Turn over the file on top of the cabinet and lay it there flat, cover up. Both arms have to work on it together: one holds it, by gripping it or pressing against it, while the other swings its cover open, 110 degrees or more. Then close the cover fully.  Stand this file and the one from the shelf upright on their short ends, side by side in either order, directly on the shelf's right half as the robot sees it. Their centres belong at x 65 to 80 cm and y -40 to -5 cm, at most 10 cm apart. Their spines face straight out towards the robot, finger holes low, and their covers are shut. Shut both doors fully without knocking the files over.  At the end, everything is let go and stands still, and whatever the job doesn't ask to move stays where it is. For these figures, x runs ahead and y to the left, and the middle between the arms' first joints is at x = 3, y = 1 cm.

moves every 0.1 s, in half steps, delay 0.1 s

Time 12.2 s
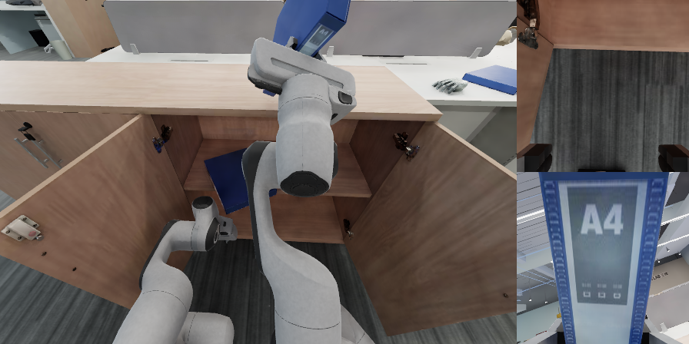C545 R523523363504459591596526507037e535632250 L453710349500600498600500497062e448629233

R501474508509488459490 L503414508524486485481
R503478508509490461490 L505398505530484480500
R503482510509490462490 L506392499531482478507
R503486510509492462490 L505394495529482476500
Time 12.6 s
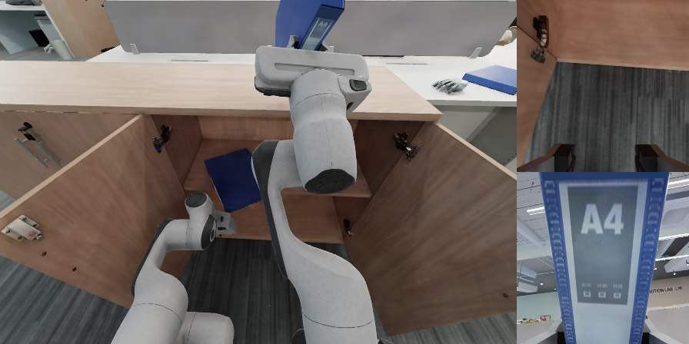C545 R524521363495457590599508509037e544628249 L454700352505599509600494501044e448631228

R502490512509492462490 L505396495529482476500
R500492514509492462490 L506398497527482476500
R498494514509492462490 L506400497527482476500
R496496517509492462490 L506400501527482478500
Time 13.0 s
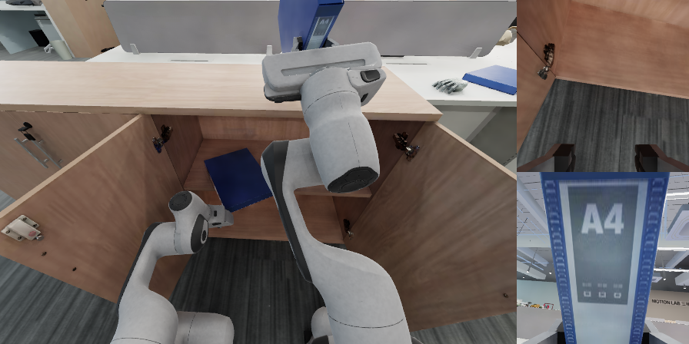C545 R526521363485458590599486510037e554624248 L454682353515595527598483508044e447637219

R494500519509492462490 L506400501527484478500
R492502519511492462490 L504402503529484478500
R490506519511492462490 L505402505529484476500
R486510520511492462490 L505402505529482476500
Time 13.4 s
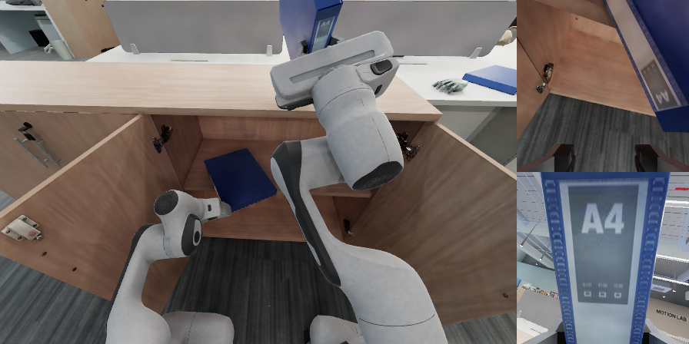C545 R528521363477460589595470511037e563623249 L455669354520590540596474511044e446641215

R484512518511494462490 L503402506527482476500
R482514518511494460490 L503400504527482476500
R480518517511496460490 L503400504529484476500
R478520517511496460490 L503400504529484476500
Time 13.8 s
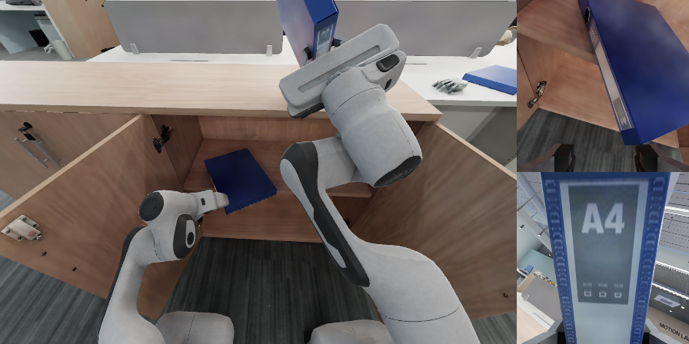C545 R530524365468463587586450511037e573622250 L455652356525579556591461514044e446643212

R476524515509496461490 L501400504529484476500
R476526515507496461490 L503400504527484476500
R475528511507496461490 L503402506527484478500
R477530507507496459490 L505402505527484478500
